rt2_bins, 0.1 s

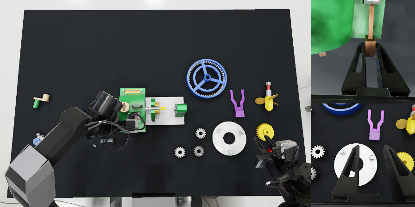R 302 -331 194, 78 11 -61, 14 -99 0, 29. L 338 146 119, -1 -17 -99, -100 -2 2, 12. Camera 325 3 853, 14 0 -99, 0 -100 0

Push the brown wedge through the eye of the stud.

0 128 128 128 128 128 128 175 128 127 128 128 128 128 255
